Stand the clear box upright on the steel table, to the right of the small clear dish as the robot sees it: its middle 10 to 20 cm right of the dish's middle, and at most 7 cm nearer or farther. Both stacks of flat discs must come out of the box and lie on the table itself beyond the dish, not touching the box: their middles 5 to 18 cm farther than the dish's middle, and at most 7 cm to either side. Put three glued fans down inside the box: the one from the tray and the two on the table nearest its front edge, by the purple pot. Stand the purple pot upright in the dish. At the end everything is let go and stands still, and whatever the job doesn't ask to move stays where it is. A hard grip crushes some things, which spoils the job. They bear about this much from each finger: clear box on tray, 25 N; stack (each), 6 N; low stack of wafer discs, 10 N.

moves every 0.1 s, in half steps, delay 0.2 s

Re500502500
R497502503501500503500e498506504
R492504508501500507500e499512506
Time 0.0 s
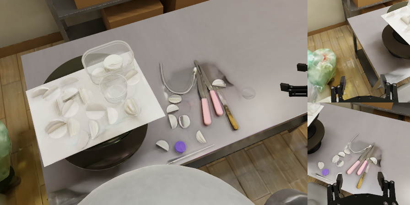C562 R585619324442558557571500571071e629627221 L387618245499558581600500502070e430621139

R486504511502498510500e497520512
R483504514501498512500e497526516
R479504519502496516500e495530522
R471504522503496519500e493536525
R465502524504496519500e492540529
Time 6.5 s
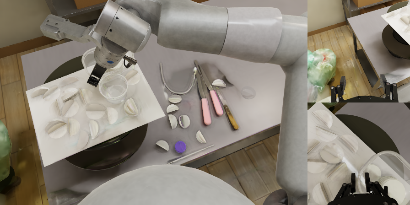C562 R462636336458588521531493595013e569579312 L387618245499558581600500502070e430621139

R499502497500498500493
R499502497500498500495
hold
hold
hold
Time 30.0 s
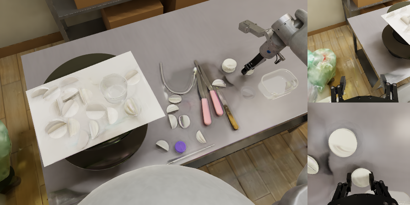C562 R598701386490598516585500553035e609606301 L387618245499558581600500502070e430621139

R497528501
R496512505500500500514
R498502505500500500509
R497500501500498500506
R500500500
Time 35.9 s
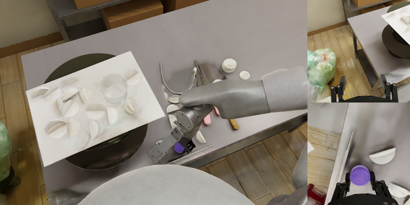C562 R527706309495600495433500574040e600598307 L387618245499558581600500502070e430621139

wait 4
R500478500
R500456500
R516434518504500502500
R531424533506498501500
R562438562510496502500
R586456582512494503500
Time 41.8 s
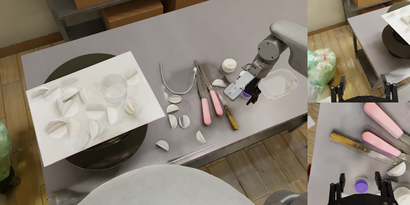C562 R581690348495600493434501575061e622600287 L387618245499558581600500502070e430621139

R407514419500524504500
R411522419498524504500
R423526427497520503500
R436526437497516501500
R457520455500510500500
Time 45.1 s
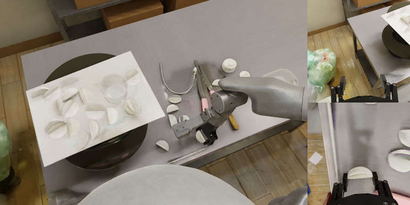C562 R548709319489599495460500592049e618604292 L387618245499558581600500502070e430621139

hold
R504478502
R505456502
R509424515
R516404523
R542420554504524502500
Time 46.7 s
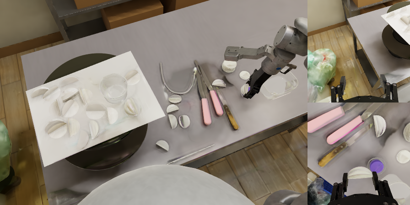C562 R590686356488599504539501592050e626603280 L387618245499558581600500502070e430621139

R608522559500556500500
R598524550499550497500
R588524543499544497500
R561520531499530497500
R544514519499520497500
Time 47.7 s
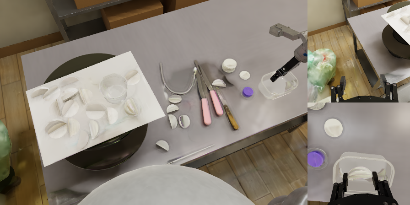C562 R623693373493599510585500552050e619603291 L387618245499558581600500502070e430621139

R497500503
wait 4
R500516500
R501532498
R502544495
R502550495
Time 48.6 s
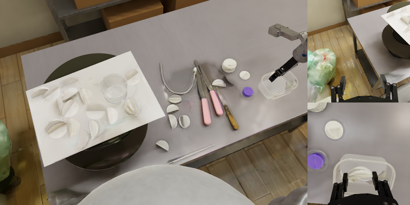C562 R623694374493599511585501552050e619604291 L387618245499558581600500502070e430621139

R502548496
R502544495
R502534496
R503526497
R503514499498498499514
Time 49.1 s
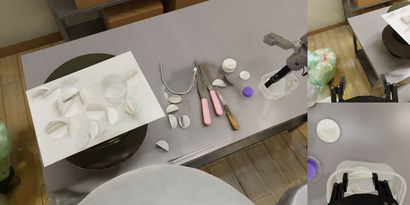C562 R623705374493599511585501552050e617607294 L387618245499558581600500502070e430621139

R501504498498498499505
hold
hold
hold
hold
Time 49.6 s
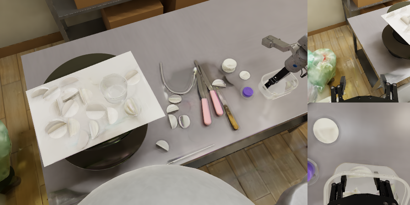C562 R623707374493599510585501553056e616608295 L387618245499558581600500502070e430621139

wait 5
R501478498
R500456500
R493428501502502501485
R484410497504500502485
R469430495504478500490
R462456492503458497500
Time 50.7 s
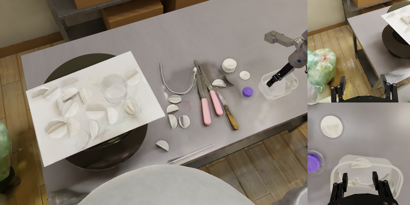C562 R622698372494599508585500553047e618605292 L387618245499558581600500502070e430621139

R448478484501448494500
R440484478501446494500
R434488475500444496500
R437490474499444493500
R437490474499444493500
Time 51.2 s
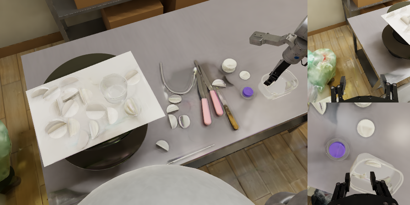C562 R610689367497600507552496585041e623602286 L387618245499558581600500502070e430621139

R435490473501444494500
R437490474501444494500
R436492472499444493500
R434494471499444493500
R432494470499444493500
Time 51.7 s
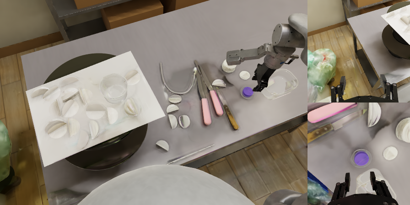C562 R596687361501600505508494600041e624601285 L387618245499558581600500502070e430621139

R433496468499444493500
R432496466499444493500
R429500462500444491500
R429500462500442491500
R427502457497442492500
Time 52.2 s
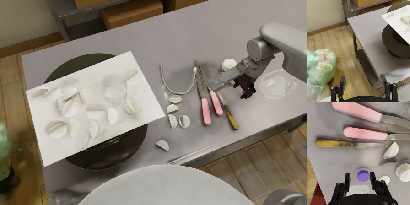C562 R579686352506600506458497591041e622600286 L387618245499558581600500502070e430621139

R427504457497444492500
R436506461502442495500
R444508464507442499500
R448508464507444503500
R450506465507444503500
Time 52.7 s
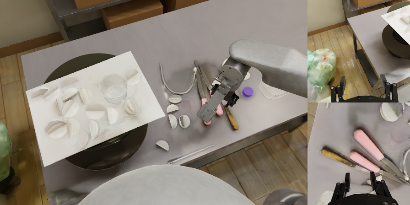C562 R562687343508599511418500557041e619597290 L387618245499558581600500502070e430621139

R448508464508444501500
R447508461506444501500
R448510459505444502500
R448510459505444502500
R447512457506444501500
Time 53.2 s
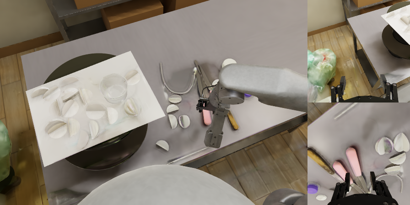C562 R549689335498598521400496509041e619598290 L387618245499558581600500502070e430621139

R447514457508444501500
R446516454506444501500e493514512
R447516452504444500500e489514515
R444518449504444502500
R446518450505444502500
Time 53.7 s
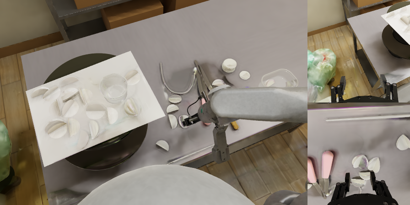C562 R533691324484596525412497453041e617599293 L387618245499558581600500502070e430621139

R446516450506444501500
R447518448504444500500
R452516455504450500500
R461516461504458500500
R472512470503470499500
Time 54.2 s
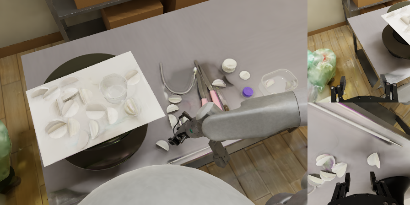C562 R520694314472594521441500419041e612599298 L387618245499558581600500502070e430621139

R482508477501480498500e489512510
R492504488500490500500e497512503
R497504492
hold
hold
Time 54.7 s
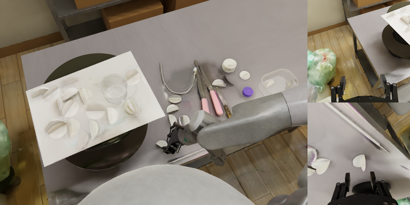C562 R515696309468593517459502409041e608600301 L387618245499558581600500502070e430621139

hold
R495518502
R489536506500496500500
R487546505
R487548505
R488540501
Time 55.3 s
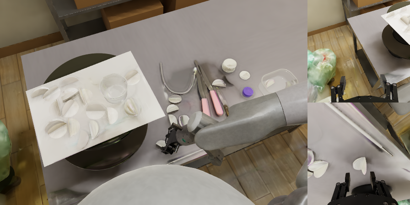C562 R513701310467593517460502409041e606601303 L387618245499558581600500502070e430621139

R494530499
R496516498498500499495
R498506499498500499495
R500502500500500500495
R500500500500500500495
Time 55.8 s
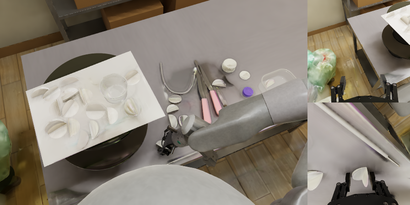C562 R511708311468593516460502408038e601604307 L387618245499558581600500502070e430621139

R500500500500500500495
R500500500500500500495
R500500500500500500495
R500500500500500500495
R500500500500500500495
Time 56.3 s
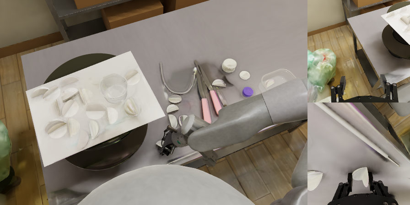C562 R511708311468593516460502408031e601604307 L387618245499558581600500502070e430621139

R500500500500500500495
R500500500500500500495
hold
hold
R500500500500500500509
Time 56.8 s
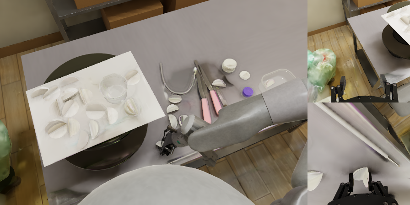C562 R511708311468593516460502408027e601604307 L387618245499558581600500502070e430621139

hold
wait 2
R509482504
R520466509
R543452530500516500500
R563446550502530501500
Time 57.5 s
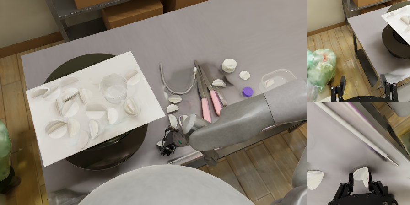C562 R512706311468593516460502408027e603603305 L387618245499558581600500502070e430621139

R578454570502542501500
R585466579502552501500
R590470584504556502500
R591472582502556501500
R594472583502558501500
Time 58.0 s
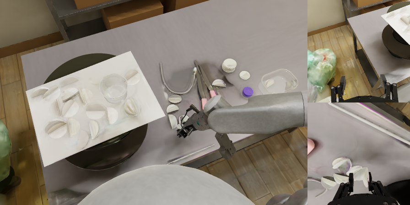C562 R531696324475594525433502426027e618601292 L387618245499558581600500502070e430621139

R594472583504556502500
R599476579502556501500
R605480575502556501500
R613484572502556501500
R617488567502554501500
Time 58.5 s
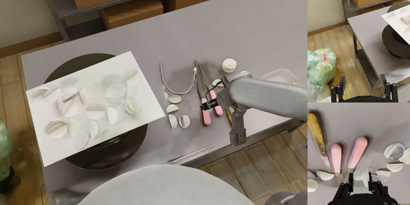C562 R555691344491594534405502468027e626603282 L387618245499558581600500502070e430621139

R610490558503554499500
R599492548502556501500
R593496541502556501500
R596498540501556498500
R598500537500554500500
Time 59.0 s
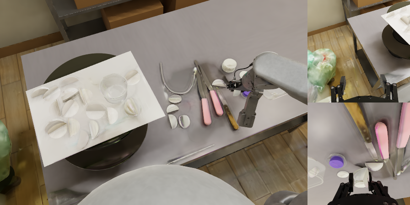C562 R583689358508594535402502518027e628605277 L387618245499558581600500502070e430621139

R598502537500554500500
R601504534501554498500
R604506533501554498500
R608510528500554500500
R611510527499554497500
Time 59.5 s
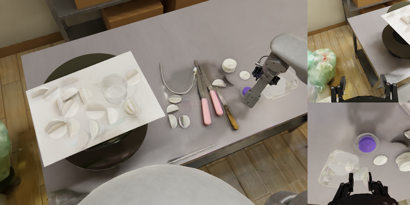C562 R610689368525594526426501567027e626604281 L387618245499558581600500502070e430621139

R597508523499546497500
R582508521499538497500
R559506515501528498500
R540504509501520498500
R518502504500510500500
